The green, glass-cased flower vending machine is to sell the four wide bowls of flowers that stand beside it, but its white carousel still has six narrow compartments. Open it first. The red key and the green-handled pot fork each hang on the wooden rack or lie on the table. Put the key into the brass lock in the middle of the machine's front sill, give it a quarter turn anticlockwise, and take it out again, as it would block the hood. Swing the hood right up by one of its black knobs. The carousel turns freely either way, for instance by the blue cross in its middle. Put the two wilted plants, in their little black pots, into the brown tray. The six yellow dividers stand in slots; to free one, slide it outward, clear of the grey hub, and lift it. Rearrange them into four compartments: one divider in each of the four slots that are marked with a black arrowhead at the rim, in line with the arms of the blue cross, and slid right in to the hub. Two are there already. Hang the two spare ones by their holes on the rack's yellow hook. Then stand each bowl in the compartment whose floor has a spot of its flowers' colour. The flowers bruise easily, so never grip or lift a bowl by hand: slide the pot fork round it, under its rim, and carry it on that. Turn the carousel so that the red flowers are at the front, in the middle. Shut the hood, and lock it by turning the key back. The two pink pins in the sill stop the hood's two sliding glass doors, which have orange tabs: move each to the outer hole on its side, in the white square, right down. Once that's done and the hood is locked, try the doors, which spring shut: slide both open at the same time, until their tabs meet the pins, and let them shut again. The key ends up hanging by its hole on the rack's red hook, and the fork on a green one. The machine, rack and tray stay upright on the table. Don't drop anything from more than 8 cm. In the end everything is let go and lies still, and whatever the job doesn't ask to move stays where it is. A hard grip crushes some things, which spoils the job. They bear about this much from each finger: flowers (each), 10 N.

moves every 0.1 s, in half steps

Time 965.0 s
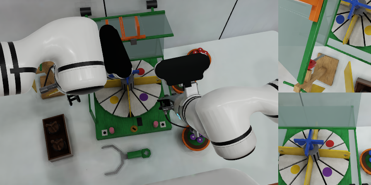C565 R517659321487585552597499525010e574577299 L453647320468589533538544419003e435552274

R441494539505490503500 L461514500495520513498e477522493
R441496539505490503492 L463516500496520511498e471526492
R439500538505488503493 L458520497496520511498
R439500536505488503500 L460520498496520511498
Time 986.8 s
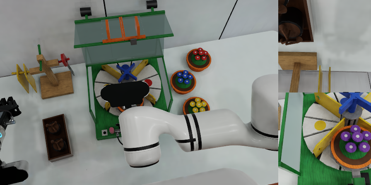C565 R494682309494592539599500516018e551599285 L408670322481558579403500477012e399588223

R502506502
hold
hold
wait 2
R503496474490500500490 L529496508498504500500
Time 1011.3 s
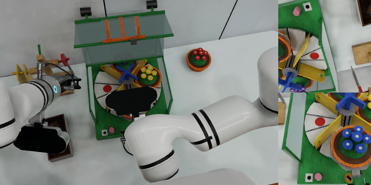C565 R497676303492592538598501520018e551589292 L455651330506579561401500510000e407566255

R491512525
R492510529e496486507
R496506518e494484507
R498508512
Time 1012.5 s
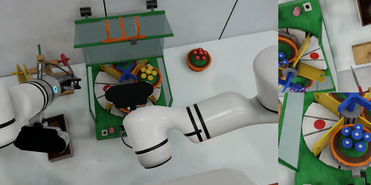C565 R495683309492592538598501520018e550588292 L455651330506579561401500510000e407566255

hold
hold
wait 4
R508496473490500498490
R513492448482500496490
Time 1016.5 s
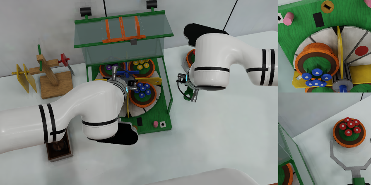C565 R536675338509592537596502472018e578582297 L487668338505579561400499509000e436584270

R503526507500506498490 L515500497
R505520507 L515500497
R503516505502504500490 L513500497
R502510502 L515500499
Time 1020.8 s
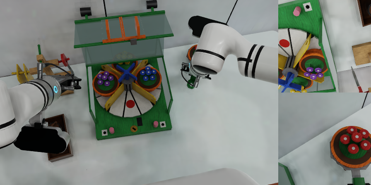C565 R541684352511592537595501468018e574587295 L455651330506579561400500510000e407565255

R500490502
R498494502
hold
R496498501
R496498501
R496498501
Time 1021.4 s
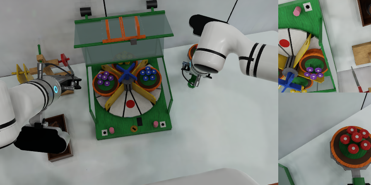C565 R541683352511592538595501468018e574586296 L455651330506579561401500510000e407565255

hold
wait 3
R496478479500502498490
R492454460500506498490
R490436451500500498490
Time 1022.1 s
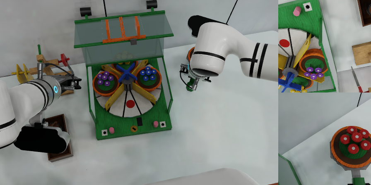C565 R539677345512592537594501466018e576584297 L455651330506579561401500510000e407565255

R491430447
R483430443500492498490
R477432442500486498490
R470436441500478500490
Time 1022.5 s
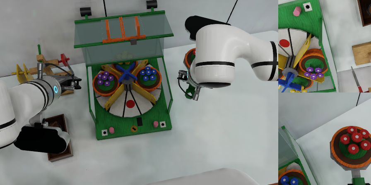C565 R534663333509592538596501473018e578578298 L455651330506579561401500510000e407565255

R465440442500474500490
R462452447502472498490e491490504
R459462453502468498490e485494503
R469478465500476500490
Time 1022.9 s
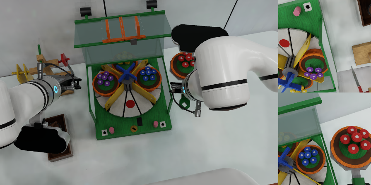C565 R526654322502592539600501494018e576575300 L455651330506579561401500510000e407565255

R464484466500476500490
R456488458500468500490
R464494468500476500490
R463506470500480500490
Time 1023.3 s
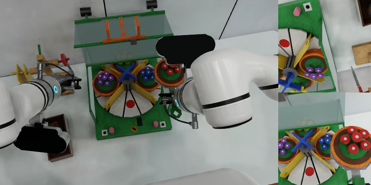C565 R519652316495592539599501511018e573574300 L455651330506579561401500510000e407565255

R451514463500474500490
R450512465500476500490
R455522470500486500490
R453536470500488500490
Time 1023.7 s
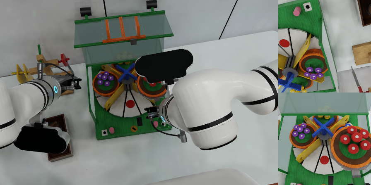C565 R510656309490592538597500524018e566577299 L455651330506579561401500510000e407565255

R454536468500490500490
R457542471500496502490
R457550473500502502490
R463548474498504500490
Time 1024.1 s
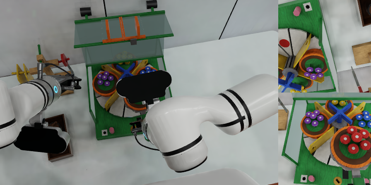C565 R502665304490592538597500525018e557583296 L455651330506579561401500510000e407565255

R465550474500508500490
R466558477500514500490
R471550490498510500490
R478534510500506502490
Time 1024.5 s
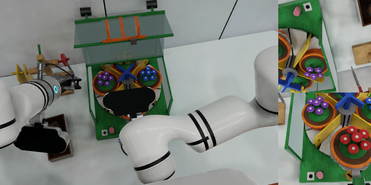C565 R496675302493592538599501517018e550589291 L455651330506579561401500510000e407565255

R487524532
R492520539
R498520528
R500520512e496494501
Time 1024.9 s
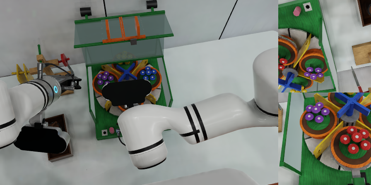C565 R495679308493592539599501516018e549590291 L455651330506579561401500510000e407565255

R500524502502500500490e490496498
R498524500
R498514500
R499514496510498500490
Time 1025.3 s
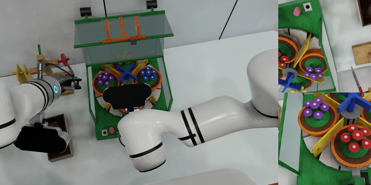C565 R494683309493591541599501516018e548590290 L455651330506579561401500510000e407565255

R501516496518498502490
R500518488516498501490
R500514492514500503490
R499510494508500502490
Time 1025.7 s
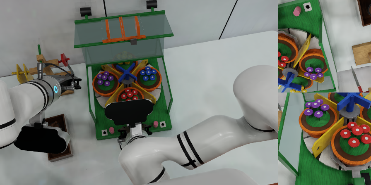C565 R494686308491586551599501516018e546594286 L455651330506579561401500510000e407565255

R501510494506498499490
R502512498508500500490
R501514496508500502490
R501510496e507524485
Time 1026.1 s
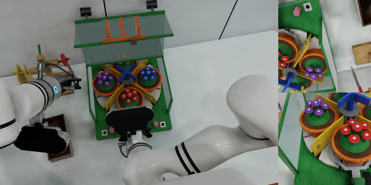C565 R494688309490583556599501517018e545596284 L455651330506579561401500510000e407565255

R503504496502500500515e508518489
R503504496500502500515
R501502496500500500513
hold
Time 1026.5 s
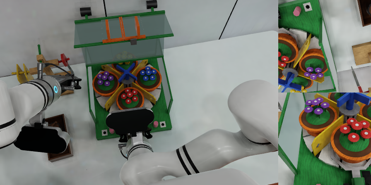C565 R494688308490582556599501516031e546598283 L455651330506579561401500510000e407565255

hold
hold
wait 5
R500474498 L505502495498486489500
R501446496 L510504490496472481500
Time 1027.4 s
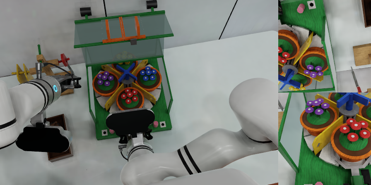C565 R494685307490583556599501516032e547597284 L455651330505579561400505502000e407567255

R510434502502492500500 L517508487494470478500
R520436500502484500500 L519510486494470478500
R534440511504478501500 L517508485496470481500
R543440521507476504500e580476537 L517508487497474483500
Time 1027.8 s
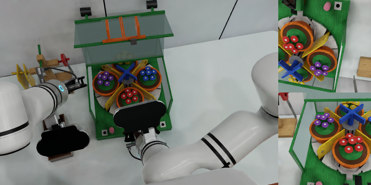C565 R498672306481581555595502530032e554591291 L458652327503580560404519479000e409572256

R538454524507482504500e577488524 L514506491497482487500
R545466528507484504500 L513508488497482487500
R552466533509480506500 L513506488497476485500
R553468538511484504500e609484504 L515508489497480485500
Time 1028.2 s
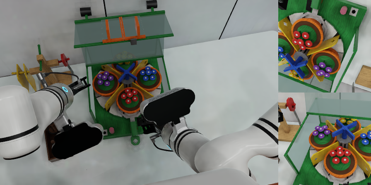C565 R507664311470577556589503545032e572586296 L460653326502581559411528464000e410576256

R558474535515484505500e620502484 L514506491499480485514
R567484522514484509500 L513508488497476485506
R564490517513488505500 L517508489497480487500
R559488510515490505500e607506447 L517508487497476485500
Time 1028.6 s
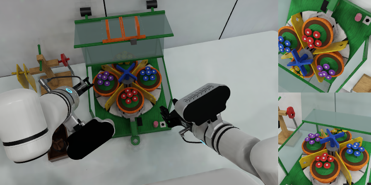C565 R518660315459569560583501556032e594585291 L462654324501581558422537450003e413581257

R558490498519486508500e621514421 L519510486498470481500
R548502496509496504500 L524510483496470479506
R523504499 L522512482496468479506
R500496502e517514475 L522512484498468479507
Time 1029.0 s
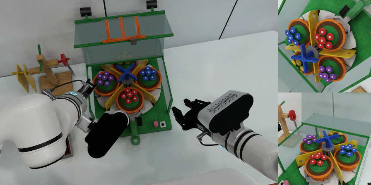C565 R524659315455564562581499559032e607587282 L466656321499582557443546432007e417588257

Re521518468 L524512483498468479505
R503506495 L524512483496468479506
R501504496 L524514481496468479500
R497498504e516518471 L523514480498468479506
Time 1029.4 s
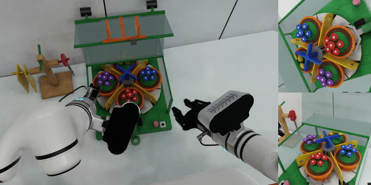C565 R524659315455564562581500559032e609589279 L470658318498583556469552421014e422595256

Re521524459 L524514481498468481500e527528497
R505506495 L524514483496468481506e529526498
L524514483498468481500
L524514483498466479506
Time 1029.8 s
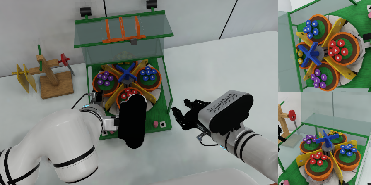C565 R524660314455564562581500558032e611591275 L474660315496584554497554416020e428601255

Re517522459 L524516481496468479500
Re517526457 L524516483498468479506
R503506495 L524516481498468481500
L524516481498466481506
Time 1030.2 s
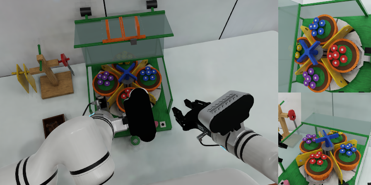C565 R524660314455564562581501558032e613594271 L478663312495585552526552418027e434607252

R499496504 L524516481498466479500
R499498504e509516469 L523518480498468479500e521510496
Re509518469 L522518482496466481500e518504504
R503504496 L521514486497468483500
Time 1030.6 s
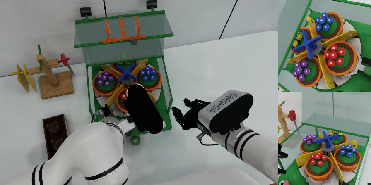C565 R524660314455564562581500559032e613595268 L482666308495586550553545428030e439610251

R502498502 L524514485498468481500
R500498502 L522516482498468481500
L520516482498466481500e516502501
Re505512478 L522518482498466481500e512498509
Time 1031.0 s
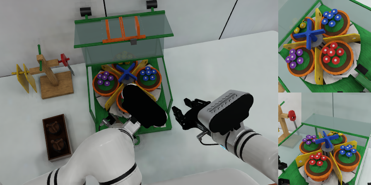C565 R524659315455564562581499559032e614596267 L486669305495588548576535445030e444613249

Re505512478 L519516488499470484500
R501504496 L521514486499468484500
L522516482498466481500e518504500
L520516482498466481500e513498507
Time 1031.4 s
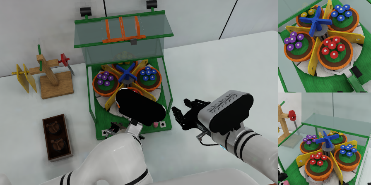C565 R524660314455564562581500559032e614597265 L490672302494589546591523466030e448614248

L517514487497468485500
L519514488497466483500
L521514486498466481500
L512510490498482489500e500492512
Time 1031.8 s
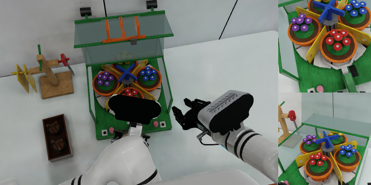C565 R524659315455564562581500559032e614597265 L493675300494590543599512489030e451615246

Re502506488 L512508492500484492500e496488520
Re501508486 L507508495500480492500
L509508494500482492500
L509506494499488494500
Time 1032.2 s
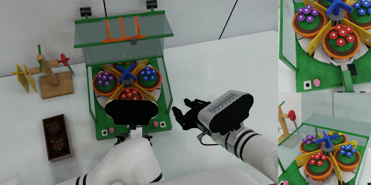C565 R524660314455564562581500558032e614598263 L494676299493590543600507501030e451614248

L509506494499488494500e496486520
L509508494498482491500e495482525
L507506497499484494500
L507506495499486494500
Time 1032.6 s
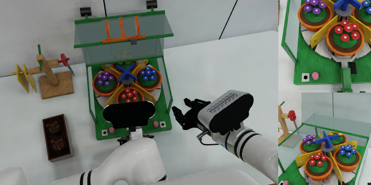C565 R524659315455564562581500559032e614598263 L496678298493591541599501513030e452613251

L507504495499494496500e498494508
Le494492511
hold
hold
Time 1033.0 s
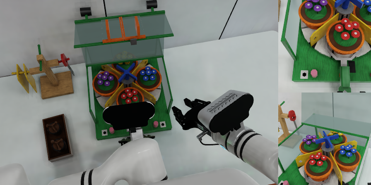C565 R524659315455564562581500559032e614598263 L496678297494591541599500515030e451612251

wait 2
L496514520512500500500
L493526535520500502500
L490524531516500503500e489490512
L493520525510500502500e492484521
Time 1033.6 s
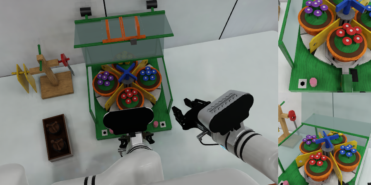C565 R524659315455564562581500559032e614598263 L496683303493586550599499515030e450612251

L495518525510502502500
L496516520508500502500
L497514514506500501500
L501508506e500486518
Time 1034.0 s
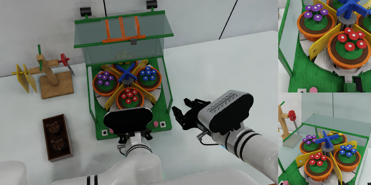C565 R524659315455564562581500559032e614598263 L495686306492584554599500515030e450611253

L501508504e499482524
L498508512
L496512511
L498512508
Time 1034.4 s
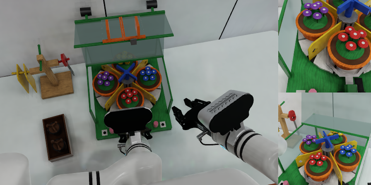C565 R524659315455564562581500559032e614598263 L494688308492583555599500515030e450609255

L499510506
L502504502500500500470e501488513
L502500500500500500470e501488513
L501498504500500500483
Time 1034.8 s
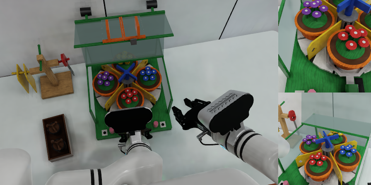C565 R524659315455564562581500559032e614598263 L495689308492584554599500515017e450608256

L500500502500500500484
L500498502500500500484
L500498500500500500484
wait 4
L501488484484500497490
L505476468468500495490
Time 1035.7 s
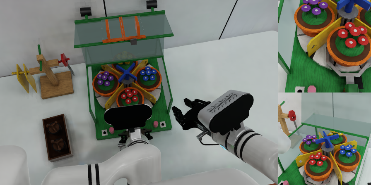C565 R524659315455564562581500559032e614598263 L495687306493588547599499515017e449606258

L505468464464498495490
L506468460462500494490
L504462462474504497490e493458535
L497458465487504501490e491460531
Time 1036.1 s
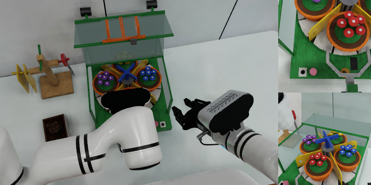C565 R524659315455564562581500559032e614598263 L496680297497596527599500514017e447600264

L484460478500518508490
L475466493507530514490
L466472497509534516490
L465472499509534516490
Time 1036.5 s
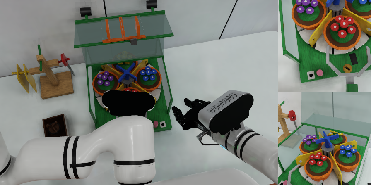C565 R524659315455564562581500559032e614598263 L491673295494595532599509493017e444594267

L459472502509534516490e472464515
L460472504509534516490e470462514
L458474506509534516490
L458476506507534518490
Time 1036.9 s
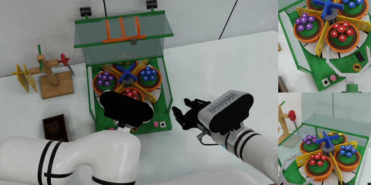C565 R524659315455564562581500559032e614598263 L484668295492592539593521469017e438588269

L456478507508532518490
L456478507508532518490
L455478509508532520490
L456478513508532520490
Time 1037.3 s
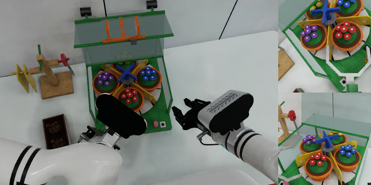C565 R524659315455564562581500559032e614598263 L474663296490588546578536449017e433581270

L457482511508532520490
L454482513508532520490
L456484513506532520490e462490484
L456484515508530520490e459498479
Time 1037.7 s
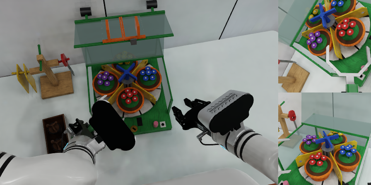C565 R524659315455564562581500559032e614598263 L466660298489584553557549434017e426577268

L452488513508526522490
L454490513505528524490
L459488518506530522490e462496476
L459488520508530522490e456504468
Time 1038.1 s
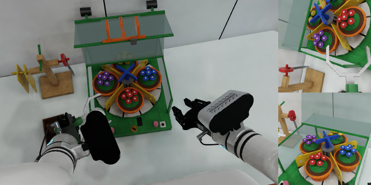C565 R524659315455564562581500559032e614598263 L457657302488579560531560427017e420574265

L456496513507526524490
L458496514505526526490
L465494519505528524490e469498473
L464494523507528524490e464506466
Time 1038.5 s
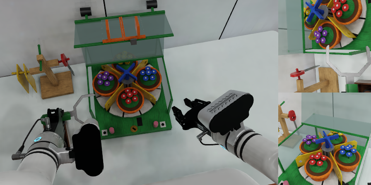C565 R524659315455564562581500559032e614598263 L449656305487574566503567426017e414573260

L459502518507522526490
L463500519506524528490
L471500522504526527490e470514465
L467504520504524527490
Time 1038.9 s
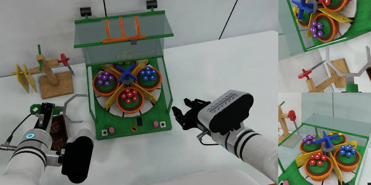C565 R524659315455564562581500559032e614598263 L442656310485568572474568431017e409575255

L469506520507522526490
L473506521506522528490e482520468
L475506521504520529490
L477508522504520529490
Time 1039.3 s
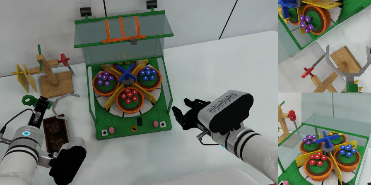C565 R524659315455564562581500559032e614598263 L436656315483561577449562440017e406578250

L487510524504522529490e493526476
L487512522504522529490e495528476
L489514522504520529490
L491514523504520531490
